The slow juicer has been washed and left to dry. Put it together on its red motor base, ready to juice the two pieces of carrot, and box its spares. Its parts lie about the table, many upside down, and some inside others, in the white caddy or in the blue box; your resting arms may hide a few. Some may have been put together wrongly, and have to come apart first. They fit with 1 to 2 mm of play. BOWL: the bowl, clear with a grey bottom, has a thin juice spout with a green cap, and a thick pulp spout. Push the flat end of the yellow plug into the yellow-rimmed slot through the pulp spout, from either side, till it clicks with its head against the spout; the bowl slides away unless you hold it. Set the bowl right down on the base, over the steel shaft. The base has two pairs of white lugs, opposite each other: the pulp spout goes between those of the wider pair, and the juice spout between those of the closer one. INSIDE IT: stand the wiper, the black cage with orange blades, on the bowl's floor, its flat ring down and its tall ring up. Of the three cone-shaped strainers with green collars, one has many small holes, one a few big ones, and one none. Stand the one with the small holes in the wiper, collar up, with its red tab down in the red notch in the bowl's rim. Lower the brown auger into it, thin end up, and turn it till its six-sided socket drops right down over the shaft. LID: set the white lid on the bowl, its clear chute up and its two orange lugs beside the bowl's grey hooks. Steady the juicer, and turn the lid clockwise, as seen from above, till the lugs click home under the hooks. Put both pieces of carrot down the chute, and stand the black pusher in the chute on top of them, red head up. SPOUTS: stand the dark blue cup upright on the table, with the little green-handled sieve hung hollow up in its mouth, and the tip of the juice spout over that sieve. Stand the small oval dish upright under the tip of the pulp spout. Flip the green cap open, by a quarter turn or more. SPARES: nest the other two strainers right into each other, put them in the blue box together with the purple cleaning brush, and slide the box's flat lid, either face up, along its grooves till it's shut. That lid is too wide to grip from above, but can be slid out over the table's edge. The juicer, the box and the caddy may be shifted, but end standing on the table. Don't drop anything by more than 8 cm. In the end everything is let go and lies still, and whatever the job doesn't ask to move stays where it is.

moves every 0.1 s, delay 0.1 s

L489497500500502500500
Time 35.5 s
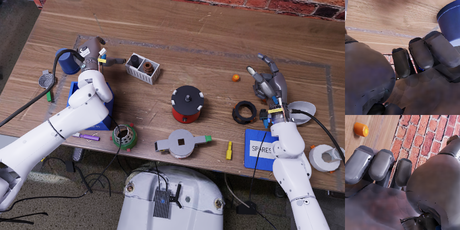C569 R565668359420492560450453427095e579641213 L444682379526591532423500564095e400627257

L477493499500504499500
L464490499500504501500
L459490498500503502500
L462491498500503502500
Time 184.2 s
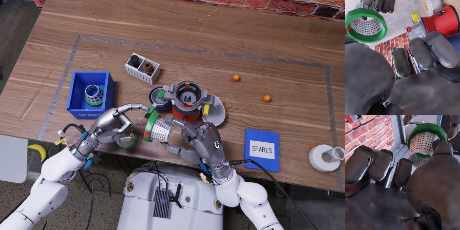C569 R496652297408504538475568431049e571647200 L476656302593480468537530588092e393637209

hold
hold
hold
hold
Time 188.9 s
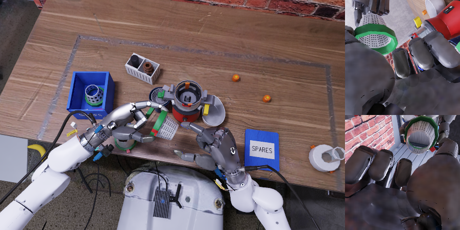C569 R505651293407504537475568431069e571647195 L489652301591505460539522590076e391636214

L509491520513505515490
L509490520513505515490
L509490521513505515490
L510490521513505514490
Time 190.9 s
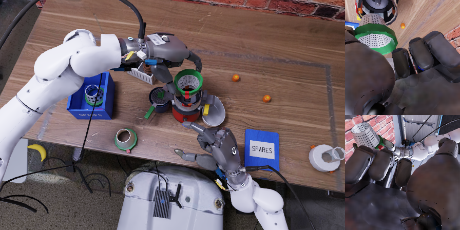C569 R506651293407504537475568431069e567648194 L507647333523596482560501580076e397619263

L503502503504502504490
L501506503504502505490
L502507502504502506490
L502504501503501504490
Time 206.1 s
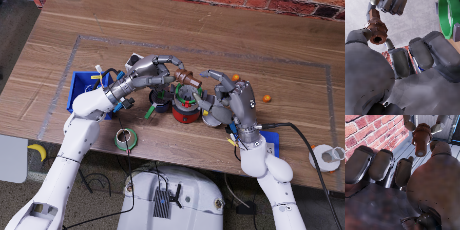C569 R516631321411500546465566433041e570646209 L502633330580469449559531574027e421646235

R496501502500500500460
R498501501500500500460
R499501500499500499486
R499501500499500500486
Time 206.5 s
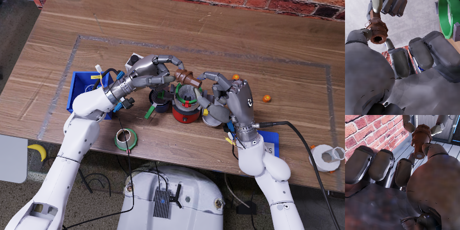C569 R515631322411500546465566433016e569646209 L501633330580469449559531574026e421646235

R499501499500500500486
hold
hold
hold
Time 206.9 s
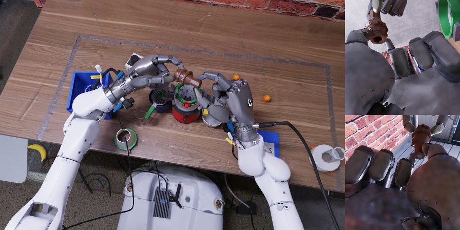C569 R515631322411500546465566433016e569646209 L501633330580469449559531574026e421646235

hold
L500501500500500500527
L500501500500500500527
L500500500500500500520
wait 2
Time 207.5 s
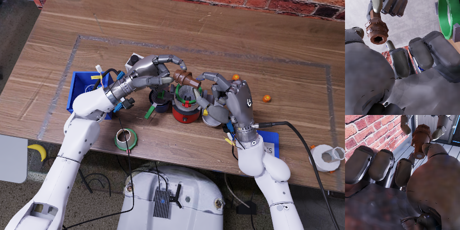C569 R514632322411500546466566433016e569646209 L502633330580469449559531574047e421646235

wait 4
L490504506
L482507511
L477509516
L477509517
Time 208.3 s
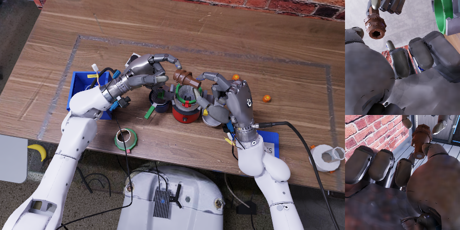C569 R514631322411500546466566433016e569646209 L497635332580469449560531574048e421645237

R500500501499499496490 L484506510503500504500
R500501501497497492490 L492504503506500508500
R501502502496496487490 L493505497509500513500
R501503503496495483490 L491507494510500515500
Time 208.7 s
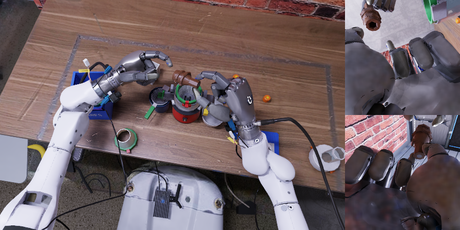C569 R514632322410508543473566430016e572645209 L492638335582478447557531576048e417643241

R501502504496494482490 L488510490511500516500
R501501506496494483490 L486513489511500517500
R500501506495494483490 L484515488510500517500
R499502506495494482490 L483515487510500517500
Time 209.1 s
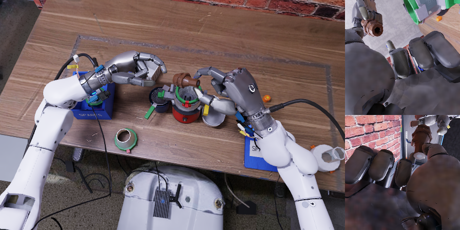C569 R514633324412533534495565424016e581641210 L488641331584506446550531581048e409641239

R499502506496494482490 L483516485511500517507
R499502507496494482490 L482517485511501517507
R499502508496494482490 L482518484510501517507
R499502508496494482490 L482518485510500517500
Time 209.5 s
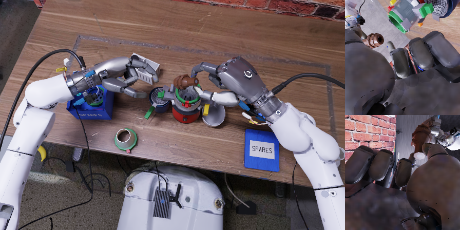C569 R513636326421556523517557420016e589634216 L481648326579534449543529586054e400638235

R499502508496494483490 L482518484511500517505
R499502508496494483490 L481518483511500517500
R500502508495494482490 L481518482510501516505
R500502508496494482490 L482519482510501516500
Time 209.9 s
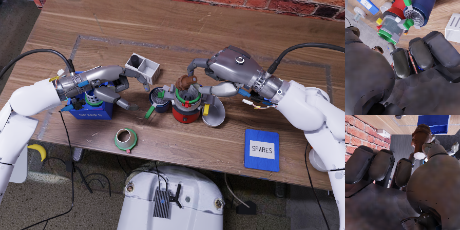C569 R513638329436576511537544418016e594627225 L474654321568559457536524590060e391634228

R499502509496494483490 L482519483510500517506e477484480
R499503509495495483490 L483519482510500517505e478483478
R499503509496495483490 L483520481509501517506
R498503507496494483490 L483520482509501517500
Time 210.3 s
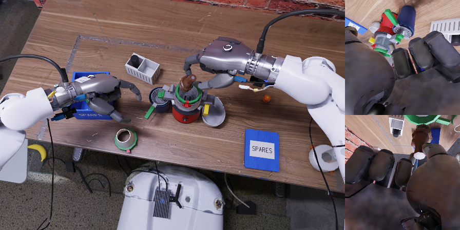C569 R512640331456590501553526419016e594619236 L468661316551580468531518593067e384629220

R499504507495494483490 L484520483510500517505
R499505507495494483490 L485519483510500516500
R499505506497495486490 L487520482509501516500
R499505504498497490490 L488519485508501515500
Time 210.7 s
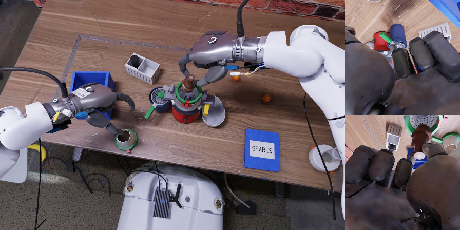C569 R512643333479597491564507423016e591612247 L461669311529594482528510596072e379625211

R501504503498498493490 L494512488505500509500
R502502502499500497490 L495510491504500507500
R502500501 L495511493505500508500
R502501501 L496511493504500508500
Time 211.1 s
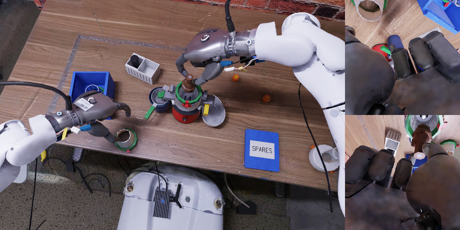C569 R511644334486598489566501425016e589609251 L457674308515599491527505596072e378623206

R502501501 L498510493503500506500
R502501501 L499507495502500503500
L500507495501500503500
L499508497502500504500
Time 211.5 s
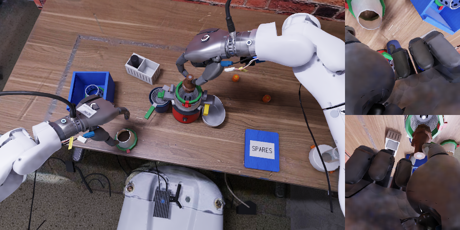C569 R511644334486598489566501424016e589609251 L456677306507600496527502596072e378622203

L500508496502500505500
L500509496502500505500
L501506496
L501503497
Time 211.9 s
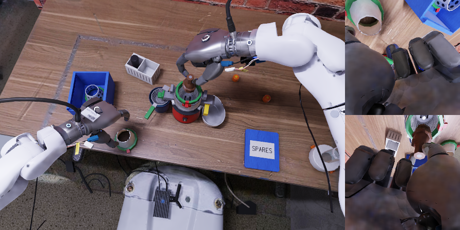C569 R512644334486598489565501424016e589609251 L456679306500600500527500596072e378622202

hold
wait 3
R500506499
R501512498501499501490
R500517497
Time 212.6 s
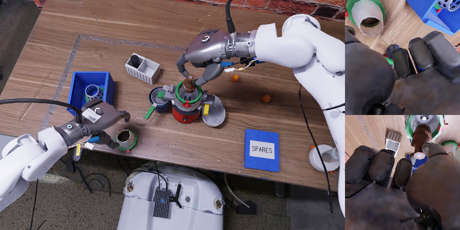C569 R512646334486598490566501424016e589610251 L456680305500600500527500596072e378622202

R501518498
R500517499
R499516499
R498511499
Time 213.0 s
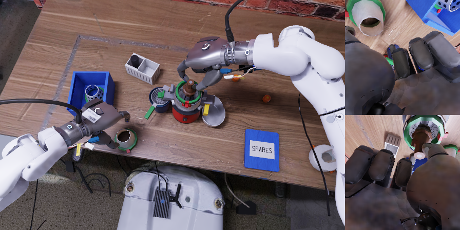C569 R512652334486598490566502425016e589612249 L456680305500600500527500596072e378622202

R498509498
R498509499
R499510499
R499508499
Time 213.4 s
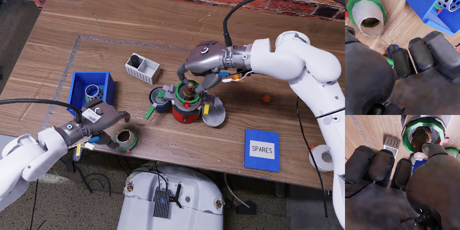C569 R512656334486598490566502425016e588613249 L456680305500600500527500596072e378622202

R498507499
R498508499
R499509499
R499507499
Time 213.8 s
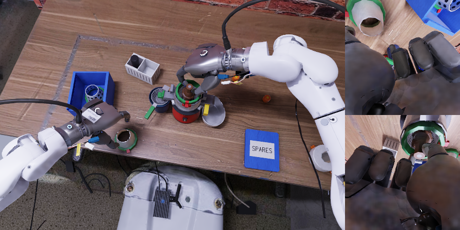C569 R512658334485598490566502425016e588614249 L456680305500600500527500596072e378622202

R499504499
R499502499
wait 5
R499503499
R500505499
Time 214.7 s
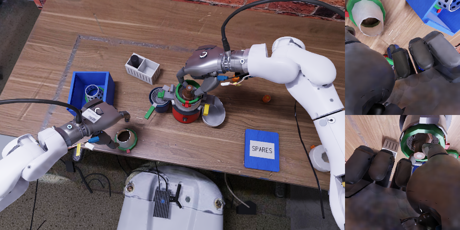C569 R512660334486598490566502425016e587614249 L456680305500600500527500596072e378622202

R500504499500500500518
R500501499500500500518
R500500500500500500512
hold
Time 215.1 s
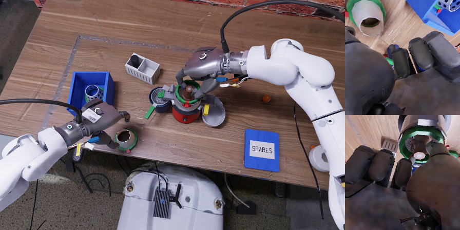C569 R512661333485598490566502425028e587614249 L456680305500600500527500596072e378622202

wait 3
R502487502
R504475503
R504467506
R505467506
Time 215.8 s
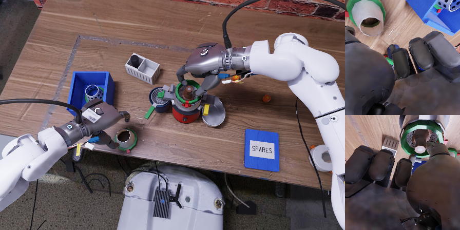C569 R512655333485598489566502425028e588613249 L456680305500600500527500596072e378622202

R504480504
R502492503
hold
hold
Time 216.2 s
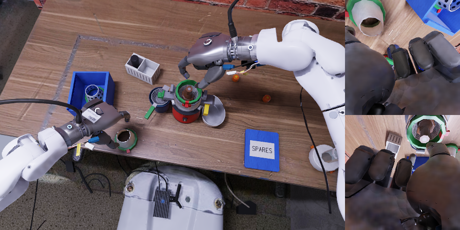C569 R513649335485598490566502425028e589610251 L456680305500600500527500596072e378622202

hold
L500510500
L500518500
L500516499
L501512500
L501511501
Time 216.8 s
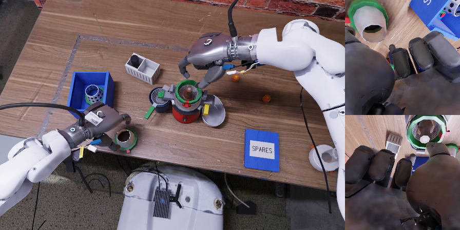C569 R513649335486598490566502425028e589610251 L456685305500600500527500596072e378623202

L500512500
L501509500
L501508500
L501507501
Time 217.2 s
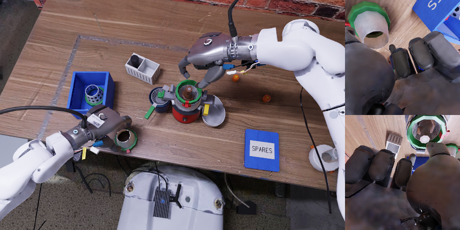C569 R513649335485598490566502425028e589610251 L456689305500600500527500596072e379624202

L500507501
L500507501
L501505501
L501502500500499500460
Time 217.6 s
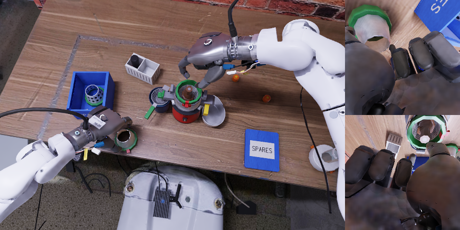C569 R513649335485598490566502425028e589610251 L456692305500600500527501596072e380624202

L501499501501499500460
L501499500500500499460
L501500500500500499460
L499500501500500500460
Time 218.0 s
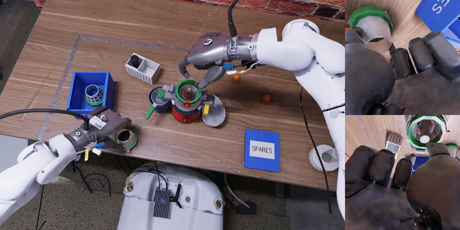C569 R513649335485598490566502425028e589610251 L456692305500600500526500596049e380624202

L500499501500500500460
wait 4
R503500498500505502500 L500487500
R507500496501509504500 L500475500
R515503491501511505500 L495466499501503500490
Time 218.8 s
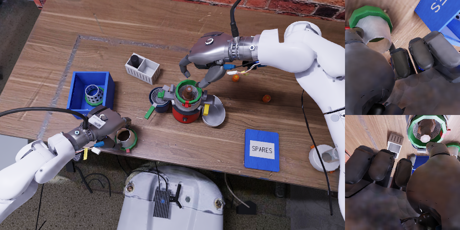C569 R514648335483598491562504422028e590612248 L456689305500600499526501597049e379624202

R520504487501512506500 L490465496501506500490
R520504488500510505500 L489471496501506501490
R522504486500510505500 L483475499501507502490
R525504485501511505500 L478475502501508502490
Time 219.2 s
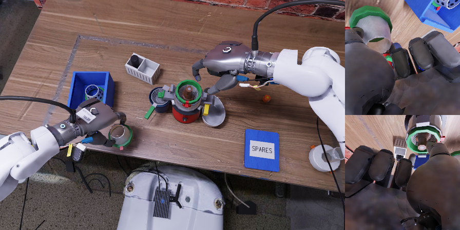C569 R522649331475597495549509413028e598616234 L454676304501600500533500594049e375618202

R528506483501511505500 L472474507501508502490
R529506482500511505500 L472477514500507502490e486477517
R531507481500512505500 L472481522500505502490
R532507481501512505500 L473482526501505502490
